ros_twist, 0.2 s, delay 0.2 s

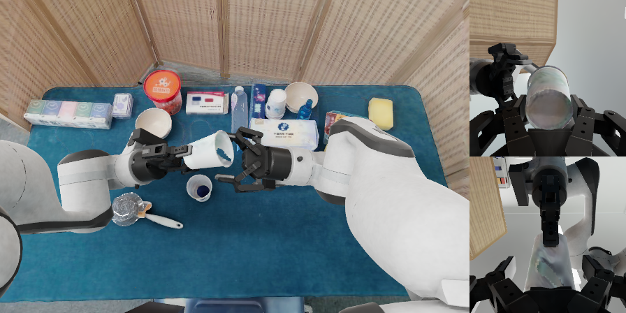R 458 73 305, -10 95 29, -100 -10 0, 85. L 450 124 314, 10 -86 50, -6 50 87, 55. Camera 249 16 858, 36 4 -93, 13 -99 1

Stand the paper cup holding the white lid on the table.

right_twist: {linear: {x: -0.005, y: 0.027, z: 0.008}, angular: {x: 0.00, y: 0.00, z: 0.00}}
right_gripper: {position: 0.085}
left_twist: {linear: {x: 0.000, y: -0.002, z: 0.001}, angular: {x: 0.00, y: 0.00, z: 0.00}}
left_gripper: {position: 0.055}
